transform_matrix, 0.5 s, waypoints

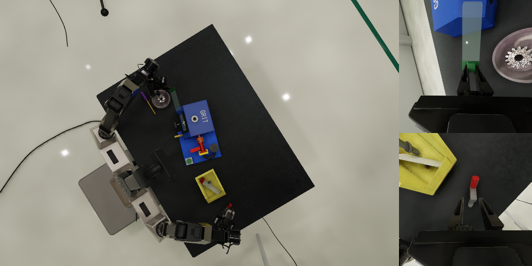R 300 -432 81, 37 22 -91, 56 -83 3, 37. L 405 337 112, 44 -59 -67, -72 21 -66, 16. Camera 382 -31 1459, 3 5 -100, 85 -52 0
right matrix: 0.744 0.560 0.365 0.300 0.518 -0.828 0.215 -0.432 0.423 0.029 -0.906 0.081; gripper: 0.037
left matrix: -0.534 -0.722 0.439 0.405 -0.776 0.212 -0.595 0.337 0.336 -0.658 -0.674 0.112; gripper: 0.016

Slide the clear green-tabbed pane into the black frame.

right matrix: 0.797 0.507 0.328 0.299 0.468 -0.862 0.193 -0.444 0.381 0.000 -0.925 0.077; gripper: 0.038
left matrix: -0.534 -0.723 0.439 0.405 -0.776 0.212 -0.595 0.337 0.337 -0.658 -0.674 0.112; gripper: 0.000
